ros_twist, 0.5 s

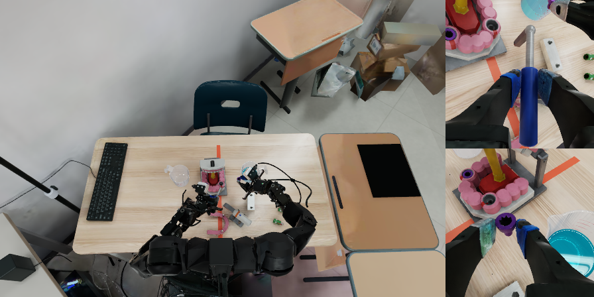R 372 -93 123, 48 71 -52, 81 -58 -3, 18. L 276 16 154, 56 -55 -62, -36 -83 42, 16. Camera -113 7 1295, 49 -2 -87, -2 -100 1

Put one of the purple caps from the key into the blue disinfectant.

right_twist: {linear: {x: 0.075, y: -0.081, z: 0.022}, angular: {x: -0.23, y: 0.15, z: -0.35}}
right_gripper: {position: 0.000}
left_twist: {linear: {x: 0.000, y: 0.000, z: 0.000}, angular: {x: 0.00, y: 0.00, z: 0.00}}
left_gripper: {position: 0.000}
